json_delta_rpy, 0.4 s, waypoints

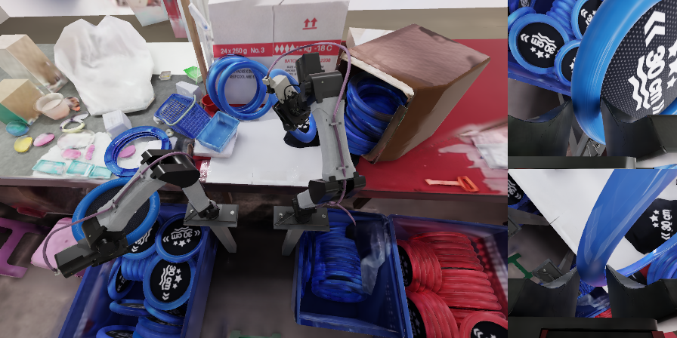R 212 -109 326, 41 40 -82, 80 -60 11, 35. L -163 461 122, 11 55 -83, 84 39 37, 36. Camera -299 -40 866, 52 6 -85, 5 -100 -4

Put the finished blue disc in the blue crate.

{"right": {"position": {"x": -14.0, "y": 35.3, "z": 6.0}, "rotation": {"roll": 23.5, "pitch": 2.9, "yaw": 0.3}, "grip": 0.00}, "left": {"position": {"x": -39.9, "y": -2.2, "z": -120.0}, "rotation": {"roll": -7.4, "pitch": -4.2, "yaw": 9.6}, "grip": 0.00}}
